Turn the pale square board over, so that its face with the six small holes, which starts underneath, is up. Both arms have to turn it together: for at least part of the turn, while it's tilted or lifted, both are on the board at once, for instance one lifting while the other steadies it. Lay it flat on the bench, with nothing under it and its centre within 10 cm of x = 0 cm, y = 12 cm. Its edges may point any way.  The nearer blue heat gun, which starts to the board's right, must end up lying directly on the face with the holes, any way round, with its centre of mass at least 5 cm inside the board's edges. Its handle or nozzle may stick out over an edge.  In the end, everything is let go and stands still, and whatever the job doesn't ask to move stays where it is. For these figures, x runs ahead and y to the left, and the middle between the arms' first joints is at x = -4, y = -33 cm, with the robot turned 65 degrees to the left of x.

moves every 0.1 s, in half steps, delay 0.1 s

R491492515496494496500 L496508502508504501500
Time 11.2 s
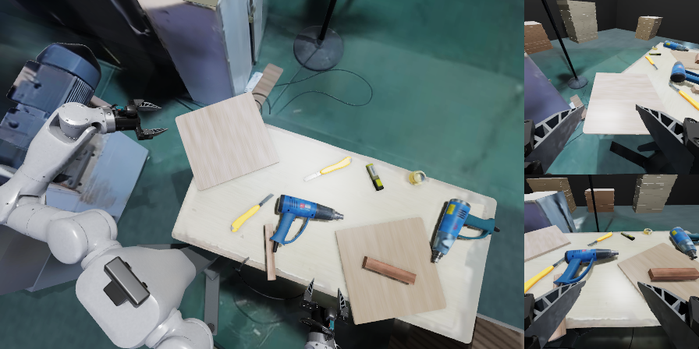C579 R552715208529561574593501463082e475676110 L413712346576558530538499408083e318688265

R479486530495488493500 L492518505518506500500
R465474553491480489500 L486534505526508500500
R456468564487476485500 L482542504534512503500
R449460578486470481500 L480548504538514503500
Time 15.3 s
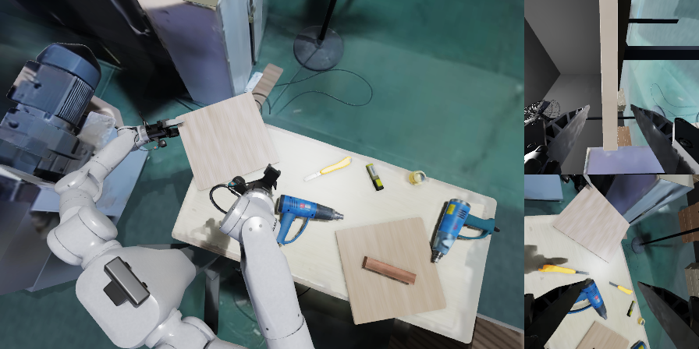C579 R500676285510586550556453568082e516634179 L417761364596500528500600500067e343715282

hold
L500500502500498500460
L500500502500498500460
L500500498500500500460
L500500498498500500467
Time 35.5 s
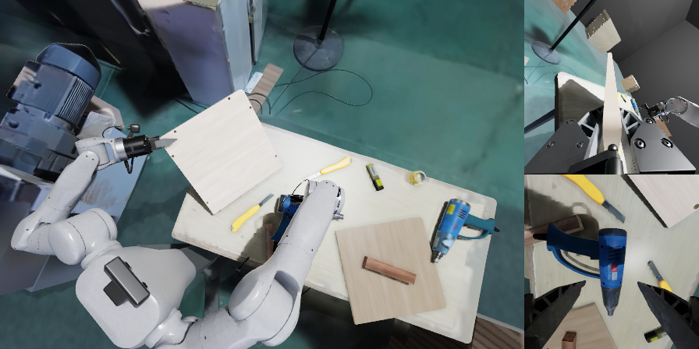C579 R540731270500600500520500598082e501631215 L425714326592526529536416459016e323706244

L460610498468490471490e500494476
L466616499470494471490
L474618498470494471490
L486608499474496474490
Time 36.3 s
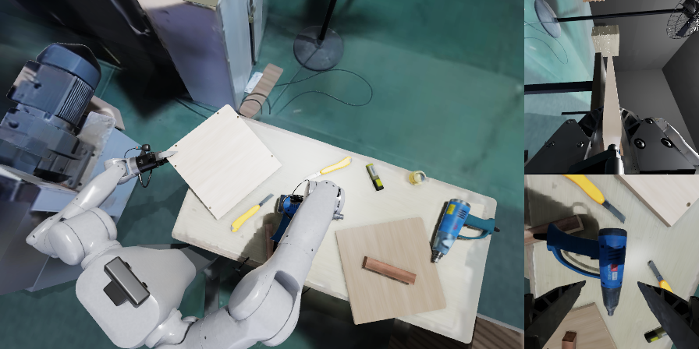C579 R540731270500600500520500598082e501631215 L414756327595504532505400497016e329714243

L504530500493502493490
L504514500
L506502501
L504500498
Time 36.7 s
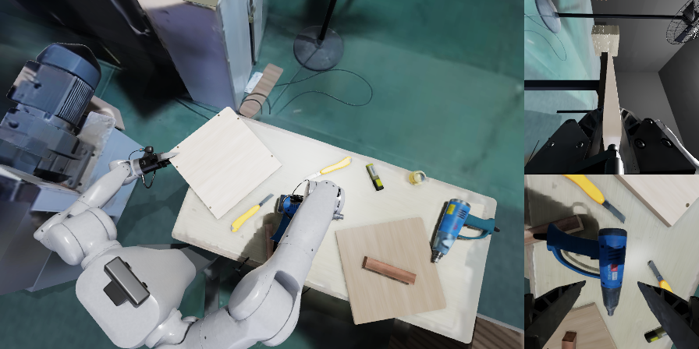C579 R540731270500600500520500598082e501631215 L414761327595501532501400501016e331717246

L504500498
L504500498
L504498498
L504498498
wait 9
R500520500 L500500498500500500540
R500538500 L500500500500500500540
R498562496498502500500 L498498502500498498540
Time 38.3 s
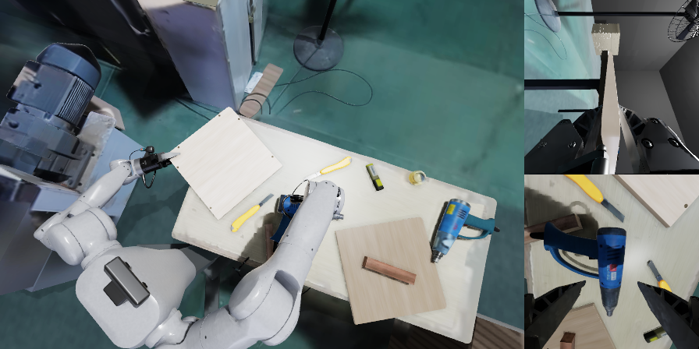C579 R541733271500600501520499598082e502632215 L415761326595502531502400500034e331717246

R498576496 L496500502500498498538
R497574494 L476500496500498498524e485484507
R498564496 L459500492500498498510e478474504
R500554498 L431504482
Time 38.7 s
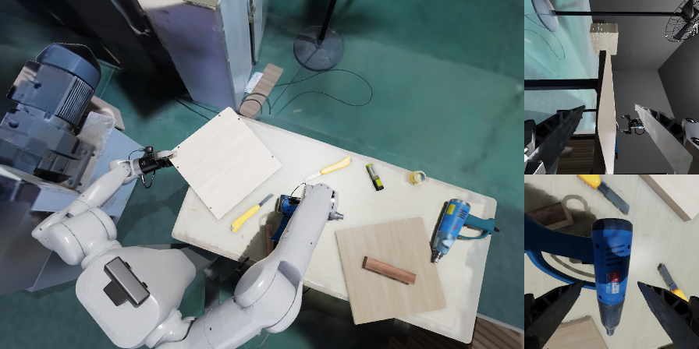C579 R540746270500600501521499598082e503638218 L413760326595500530500400499081e330715247

R500552498 L414504476
R498552498 L408506476
R498552498e514538505 L414506476
R498532498e512526501 L433504484
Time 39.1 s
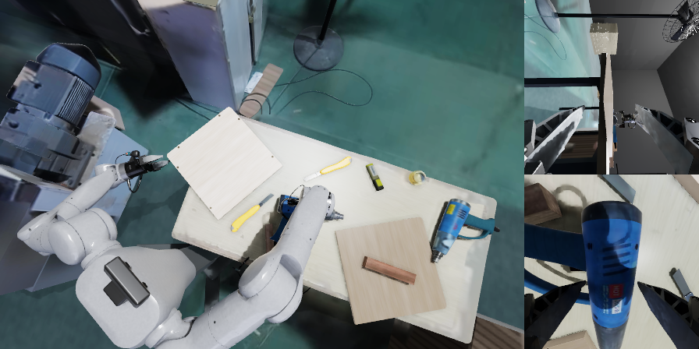C579 R541756270501600500521500598082e505643220 L398760320595500530500400499082e325709245

R498512502 L449502489
L470500497
L486502501e493490505
L494500503e495492506
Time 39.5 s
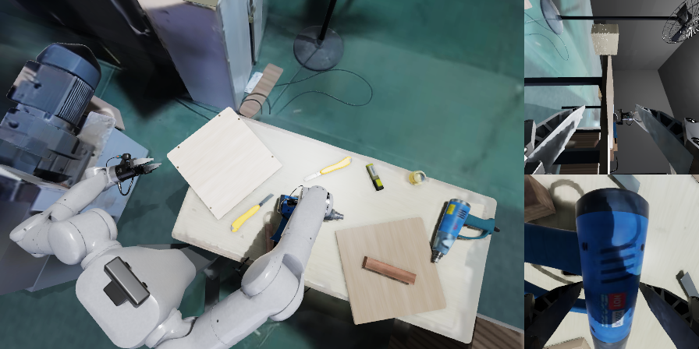C579 R540758270500600500521500598082e506646220 L390760318595501530501400499082e323705245

L494500499
L494498501
L494498503
L494498503
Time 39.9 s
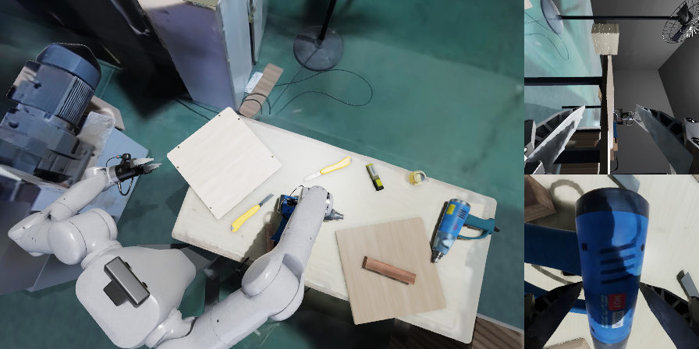C579 R540758270500600500521500598082e506646220 L390760318595501530501400500082e322705245

L494498503
L494498503
L494498503
L494498503
L494500501
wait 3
